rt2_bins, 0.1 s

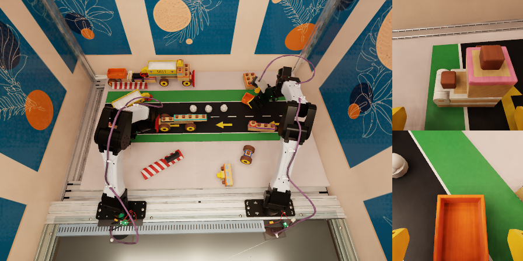R 536 -304 64, 36 60 -71, 85 -53 -2, 87. L 353 362 36, 4 87 -50, 100 -6 -3, 92. Camera -166 -1 943, 50 -1 -87, -1 -100 0

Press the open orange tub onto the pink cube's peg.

0 129 130 126 128 128 128 20 128 129 127 129 128 129 1
